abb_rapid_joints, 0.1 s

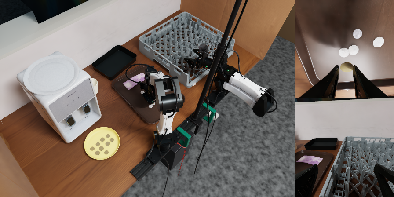R joints -1 1 1 -5 -8 1, 242 -233 188, 99 11 -8, 11 -99 -2, 93. L joints -34 88 49 -44 1 -24, 226 100 61, 11 -8 -99, -16 -98 6, 23. Camera -302 672 1134, 42 -42 -80, -70 -71 1
T_ROB_R: MoveAbsJ [-0.8,1.0,0.9,-4.6,-7.9,1.0], vmax, fine, tool0;
T_ROB_R: g_MoveTo 93.4;
T_ROB_L: MoveAbsJ [-34.1,87.9,48.9,-44.3,1.4,-24.2], vmax, fine, tool0;
T_ROB_L: g_MoveTo 23.0;

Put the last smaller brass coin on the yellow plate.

T_ROB_L: MoveAbsJ [-27.2,83.8,45.6,-46.7,2.6,-12.6], vmax, fine, tool0;
T_ROB_L: g_MoveTo 18.4;
